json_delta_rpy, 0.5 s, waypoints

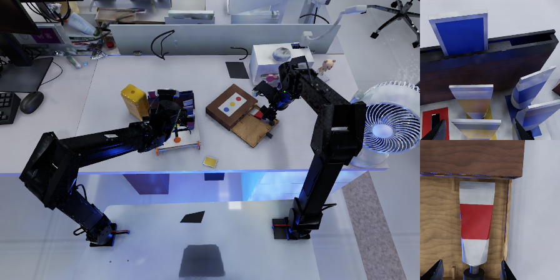R 411 -264 63, 20 19 -96, 70 -71 1, 44. L 390 94 110, 81 -7 -58, -7 -100 1, 50. Camera -121 -16 832, 48 -2 -88, -3 -100 1

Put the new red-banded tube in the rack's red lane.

{"right": {"position": {"x": 0.0, "y": -0.2, "z": 0.2}, "rotation": {"roll": 0.0, "pitch": 0.0, "yaw": -0.1}}, "left": {"position": {"x": -20.1, "y": 4.0, "z": 13.5}, "rotation": {"roll": 0.4, "pitch": 0.2, "yaw": 0.3}}}
